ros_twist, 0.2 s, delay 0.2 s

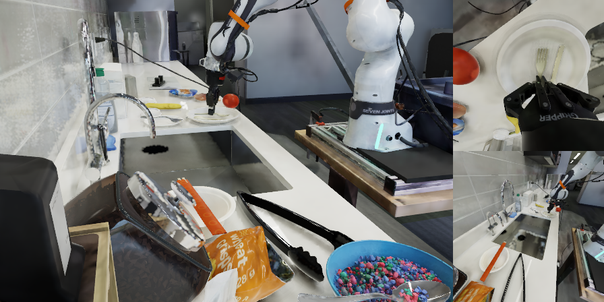R 405 -457 198, 11 -5 -99, 44 90 0, 10. Camera 639 931 553, -20 -92 -35, -98 21 0

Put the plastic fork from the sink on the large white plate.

twist: {linear: {x: 0.000, y: 0.000, z: 0.000}, angular: {x: 0.00, y: 0.00, z: 0.00}}
gripper: {position: 0.000}
